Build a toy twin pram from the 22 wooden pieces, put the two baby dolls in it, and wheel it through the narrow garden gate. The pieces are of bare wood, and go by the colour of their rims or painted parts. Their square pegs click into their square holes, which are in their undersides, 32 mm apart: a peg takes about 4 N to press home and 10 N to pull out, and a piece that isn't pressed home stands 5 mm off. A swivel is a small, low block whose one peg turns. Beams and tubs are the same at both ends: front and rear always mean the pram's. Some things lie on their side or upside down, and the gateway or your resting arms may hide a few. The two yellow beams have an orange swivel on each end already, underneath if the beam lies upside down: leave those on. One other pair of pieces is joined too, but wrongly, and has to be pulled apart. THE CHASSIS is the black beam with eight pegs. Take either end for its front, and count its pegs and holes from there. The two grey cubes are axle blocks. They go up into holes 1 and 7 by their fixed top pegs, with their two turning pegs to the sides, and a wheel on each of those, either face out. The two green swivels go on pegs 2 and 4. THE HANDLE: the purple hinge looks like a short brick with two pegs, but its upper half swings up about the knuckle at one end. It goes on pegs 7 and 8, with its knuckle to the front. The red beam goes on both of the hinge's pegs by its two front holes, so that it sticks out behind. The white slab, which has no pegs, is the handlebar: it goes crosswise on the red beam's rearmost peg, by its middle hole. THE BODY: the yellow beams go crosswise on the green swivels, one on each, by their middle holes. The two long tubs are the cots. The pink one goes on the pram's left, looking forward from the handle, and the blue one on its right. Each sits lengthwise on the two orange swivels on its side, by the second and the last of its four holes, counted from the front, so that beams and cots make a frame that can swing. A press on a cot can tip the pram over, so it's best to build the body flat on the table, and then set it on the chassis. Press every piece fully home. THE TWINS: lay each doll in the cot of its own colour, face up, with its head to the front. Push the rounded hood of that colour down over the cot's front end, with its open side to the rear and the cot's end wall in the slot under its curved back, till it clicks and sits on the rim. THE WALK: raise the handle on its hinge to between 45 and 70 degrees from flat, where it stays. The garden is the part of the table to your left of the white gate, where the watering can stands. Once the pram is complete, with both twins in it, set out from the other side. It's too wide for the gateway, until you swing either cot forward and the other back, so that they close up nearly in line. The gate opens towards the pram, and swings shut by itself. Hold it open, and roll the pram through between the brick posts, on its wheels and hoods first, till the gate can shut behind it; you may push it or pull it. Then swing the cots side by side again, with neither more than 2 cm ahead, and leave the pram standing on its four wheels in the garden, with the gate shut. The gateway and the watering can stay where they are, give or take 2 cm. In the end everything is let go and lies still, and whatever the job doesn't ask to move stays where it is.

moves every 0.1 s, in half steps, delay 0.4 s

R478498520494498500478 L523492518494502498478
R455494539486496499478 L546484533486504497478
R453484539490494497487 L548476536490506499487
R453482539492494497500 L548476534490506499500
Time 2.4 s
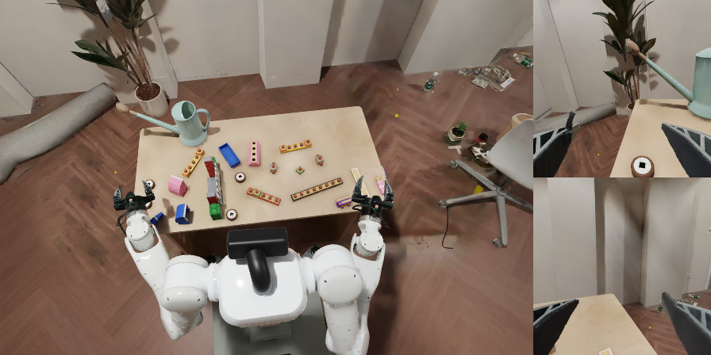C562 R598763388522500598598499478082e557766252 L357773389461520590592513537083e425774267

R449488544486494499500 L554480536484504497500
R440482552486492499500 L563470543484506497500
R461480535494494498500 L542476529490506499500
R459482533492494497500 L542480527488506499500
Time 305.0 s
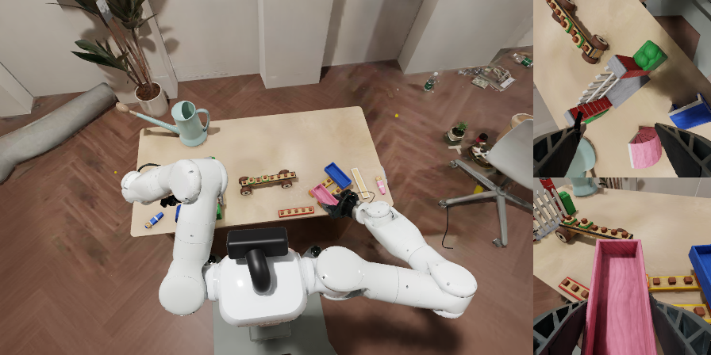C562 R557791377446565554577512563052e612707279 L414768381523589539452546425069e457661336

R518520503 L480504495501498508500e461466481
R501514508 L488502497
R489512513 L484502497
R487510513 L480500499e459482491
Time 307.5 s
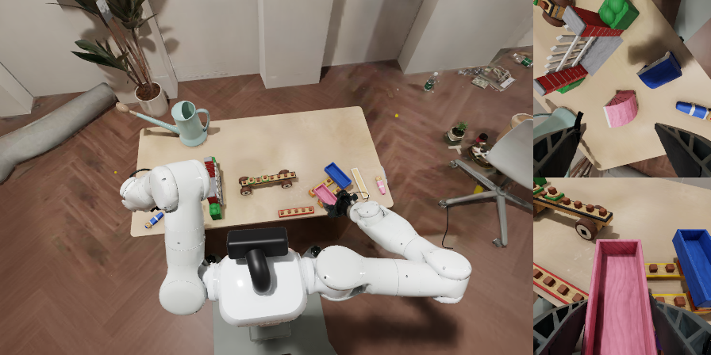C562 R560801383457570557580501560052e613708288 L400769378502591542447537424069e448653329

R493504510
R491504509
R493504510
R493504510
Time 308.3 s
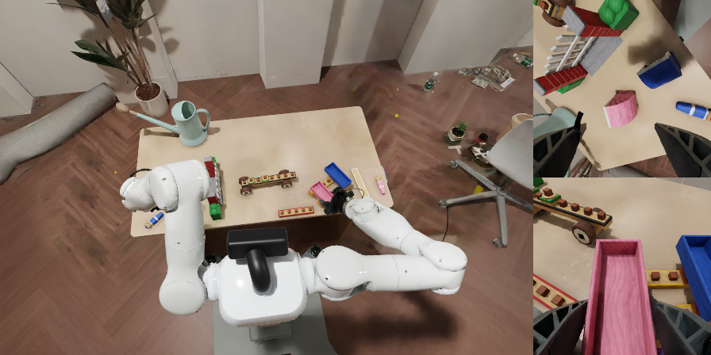C562 R557802387458570557580500560052e613710294 L400769378502591542447537424069e448653329

R491502511
R493502512
R491502511
R491504511
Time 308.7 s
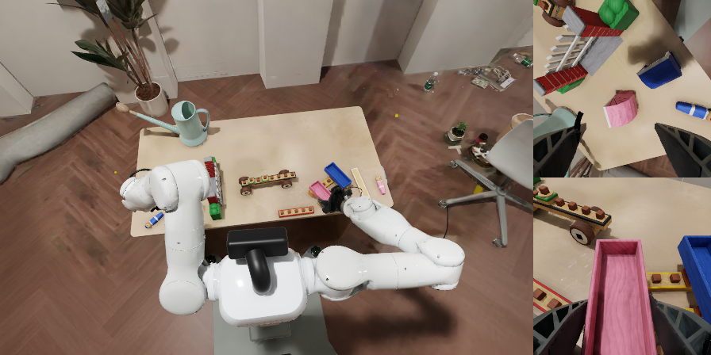C562 R556804389458571556580500560052e613710297 L400769378502591542447537424069e448653329

R493504510
R493504510
R493504512
R491504509
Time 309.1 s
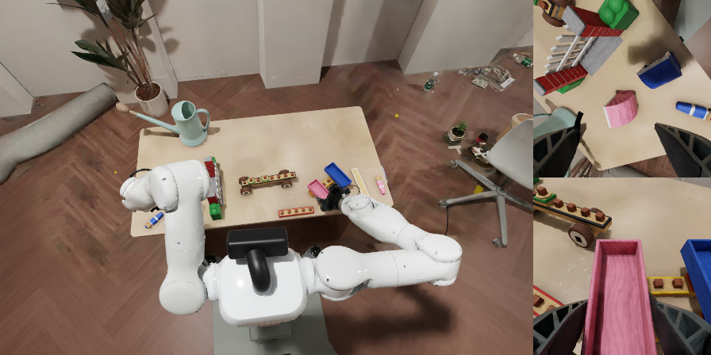C562 R554804391458571556580500560052e612711300 L400769378502591542447537424069e448653329

R493504510498498498490
R491504509
R493502512
R493502512
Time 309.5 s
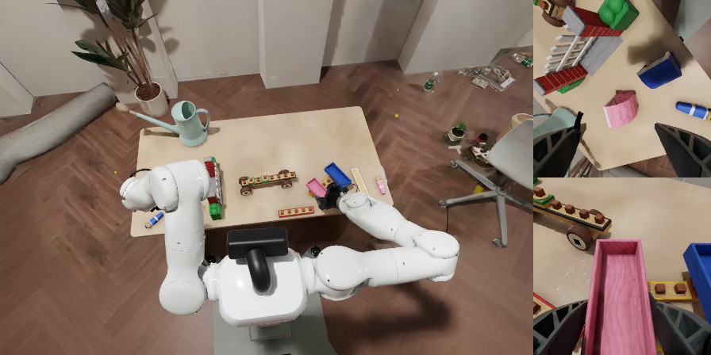C562 R553805393458571556580499560052e612711303 L400769378502591542447537424069e448653329

R493502512
R491502509
R496502506
R500504502
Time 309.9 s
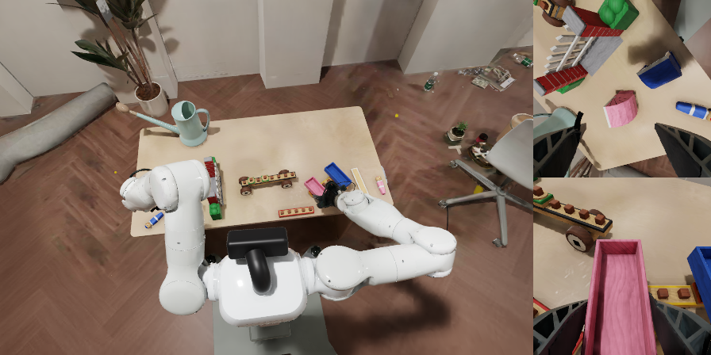C562 R551806394458572555580500560052e611712305 L400769378502591542447537424069e448653329

R502504500
R500504500
R500506500
R500506500
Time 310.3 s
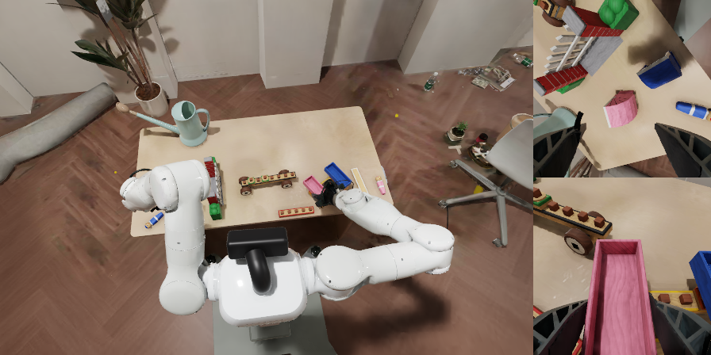C562 R550806396458572555580499561052e611712307 L400769378502591542447537424069e448653329

R502506498
R500506498
R500506498
R500504498
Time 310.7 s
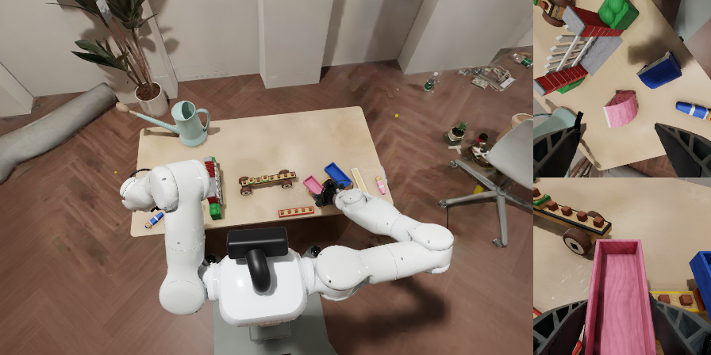C562 R550807396458572556580499561052e610712308 L400769378502591542447537424069e448653329

R502504498
R502506498
R500506498
R500506500
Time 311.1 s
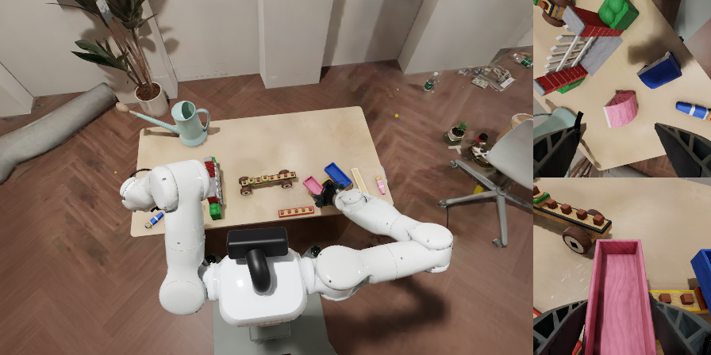C562 R550807396458572556580499561052e610713308 L400769378502591542447537424069e448653329

R500508498
R502510496
R502510494
R504510494
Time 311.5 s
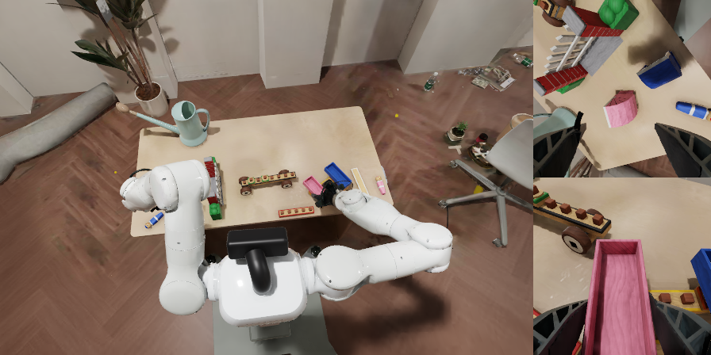C562 R550807397458572556580499561052e610713308 L400769378502591542447537424069e448653329

R500500500500500500490
hold
hold
hold
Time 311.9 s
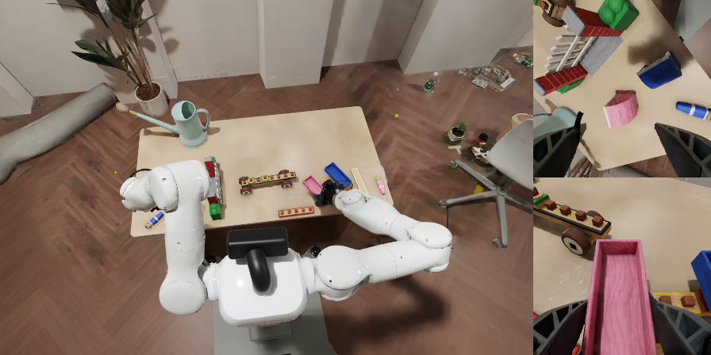C562 R550807397458571556580499561052e610713309 L400769378502591542447537424069e448653329

hold
R500500498496500498490
R500494498
R500488500
R500490500
R498492502
R498496502
R498496502
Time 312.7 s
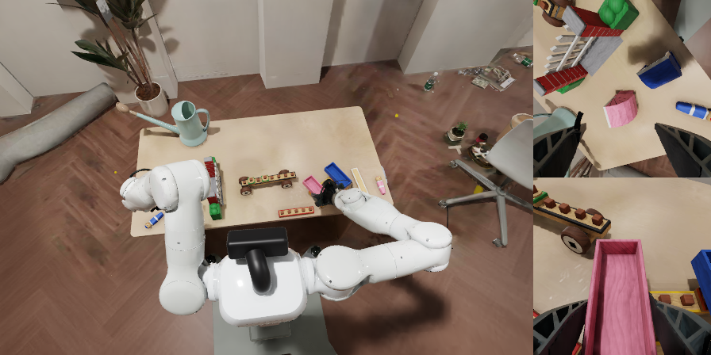C562 R550807397459573555580499561052e610713309 L400769378502591542447537424069e448653329

R498496502
R498496502
hold
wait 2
R504498496
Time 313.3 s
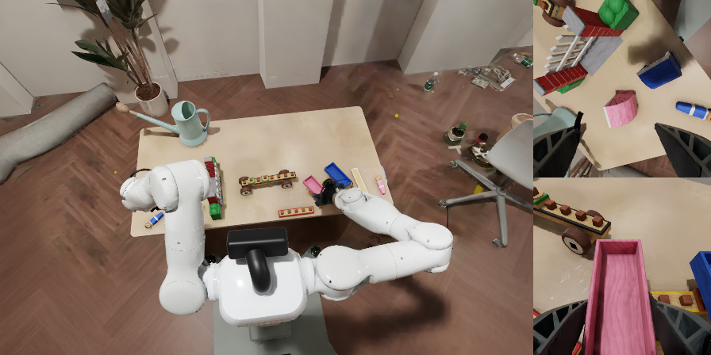C562 R550806397459573555580499561052e610712308 L400769378502591542447537424069e448653329

R507498492
R504500494
R502502496
R500504498
R500506498
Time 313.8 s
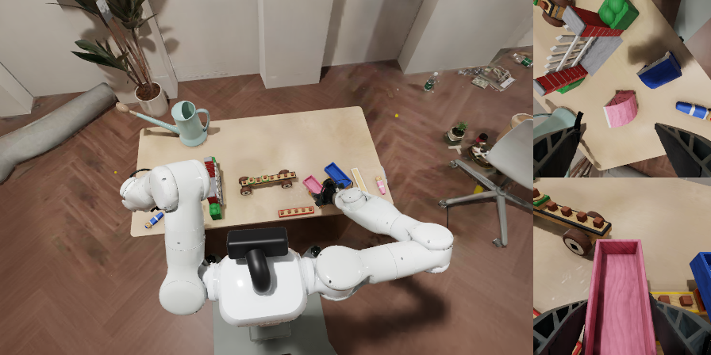C562 R550806396459572555580499560052e610712308 L400769378502591542447537424069e448653329

R500506498
R500508500
R502508500
R502508500
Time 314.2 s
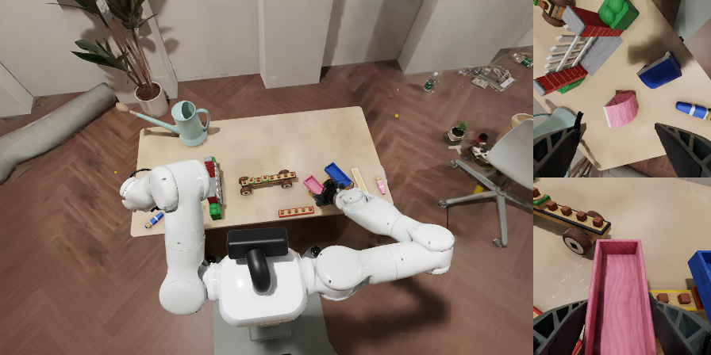C562 R551806396459572555580499560052e611712307 L400769378502591542447537424069e448653329

R502506500
R502506500
R502506500
R502508500
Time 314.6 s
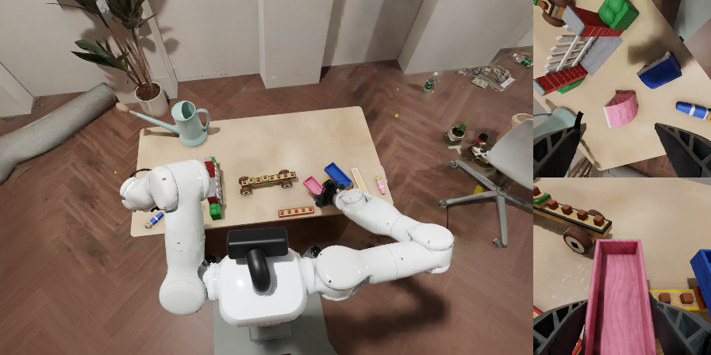C562 R550807396458572555580500561052e610712307 L400769378502591542447537424069e448653329

R502508500
R502508498
R504508498
R504510498
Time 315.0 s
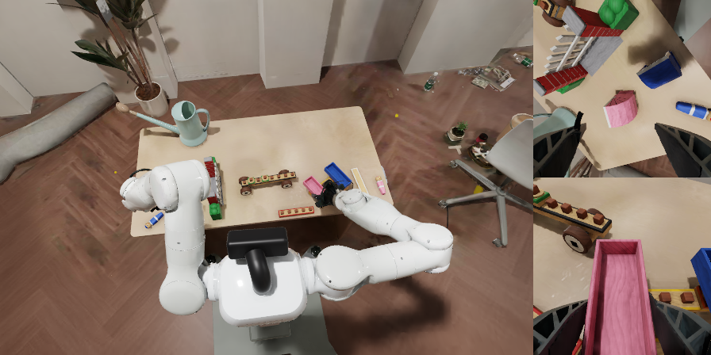C562 R550807396458572555580500561052e610713308 L400769378502591542447537424069e448653329

R504510498
R504510496
R500500500500500500490
hold
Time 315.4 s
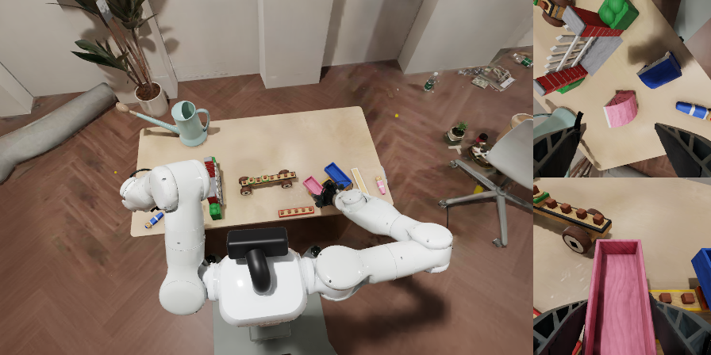C562 R550807396458572556580499560052e610713308 L400769378502591542447537424069e448653329

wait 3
R500500500498500498490
R500494500
R500488500
R518480477
R533476456
R544478449
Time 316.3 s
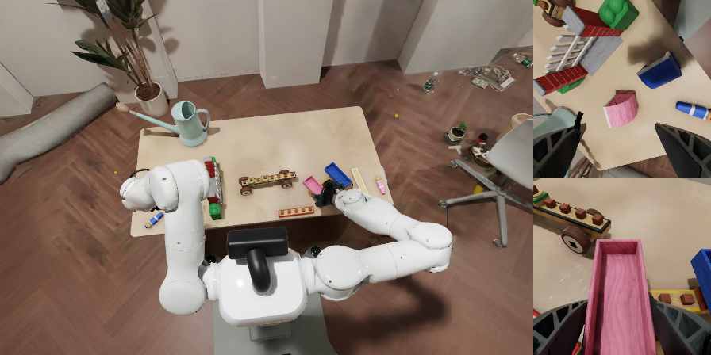C562 R550807396459573555580499561052e611712307 L400769378502591542447537424069e448653329

R540480453
R533482460
R526484470
R522486478
